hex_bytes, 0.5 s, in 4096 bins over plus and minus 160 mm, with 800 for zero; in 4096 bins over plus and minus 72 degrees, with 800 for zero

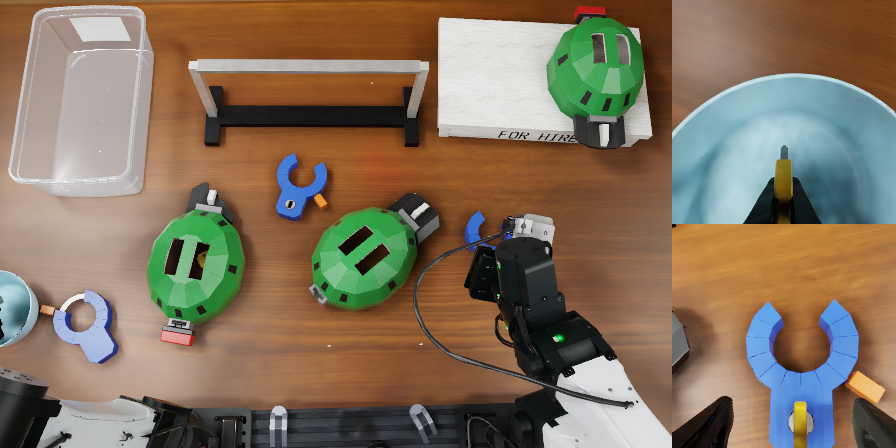R 246 822 220, 5 75 66, 98 10 -18, 59. L -516 853 143, -6 87 50, 95 -11 30, 6. Camera 894, 0 95 31, 100 0 0

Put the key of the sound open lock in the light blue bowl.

8008008008008008005EC7FF8008057F77FD7FEFFF
